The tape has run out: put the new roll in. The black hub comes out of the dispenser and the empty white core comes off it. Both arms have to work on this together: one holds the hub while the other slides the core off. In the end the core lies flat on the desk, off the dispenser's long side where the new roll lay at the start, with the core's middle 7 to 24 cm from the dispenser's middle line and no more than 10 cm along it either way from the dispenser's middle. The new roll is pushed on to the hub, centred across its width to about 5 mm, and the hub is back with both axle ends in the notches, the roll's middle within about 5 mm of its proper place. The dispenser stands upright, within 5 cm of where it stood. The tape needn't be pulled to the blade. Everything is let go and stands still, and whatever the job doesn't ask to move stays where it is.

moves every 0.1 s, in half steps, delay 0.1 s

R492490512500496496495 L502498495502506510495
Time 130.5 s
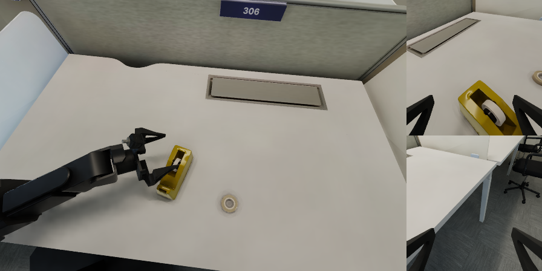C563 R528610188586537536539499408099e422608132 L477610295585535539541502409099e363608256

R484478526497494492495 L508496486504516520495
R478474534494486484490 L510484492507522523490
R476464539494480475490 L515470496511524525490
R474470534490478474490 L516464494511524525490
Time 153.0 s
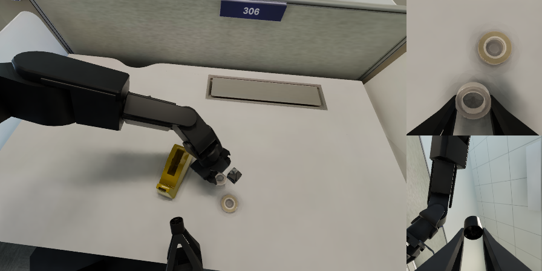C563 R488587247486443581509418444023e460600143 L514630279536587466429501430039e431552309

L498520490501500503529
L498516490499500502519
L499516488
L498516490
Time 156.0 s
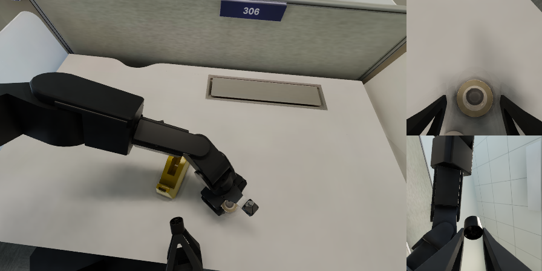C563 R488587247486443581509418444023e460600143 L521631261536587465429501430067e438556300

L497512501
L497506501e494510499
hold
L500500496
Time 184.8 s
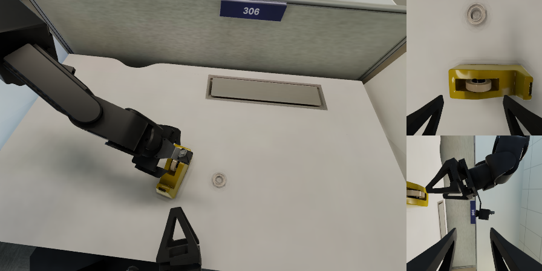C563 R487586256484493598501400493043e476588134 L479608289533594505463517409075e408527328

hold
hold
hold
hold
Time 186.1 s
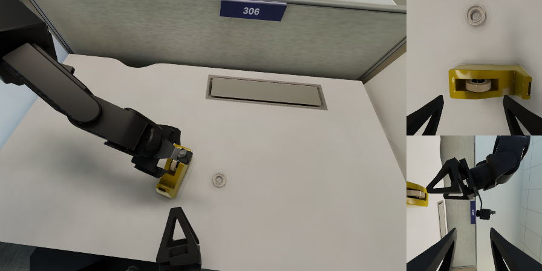C563 R487586256484493598501400493043e476588134 L479608289534594505463518409075e408527328

done
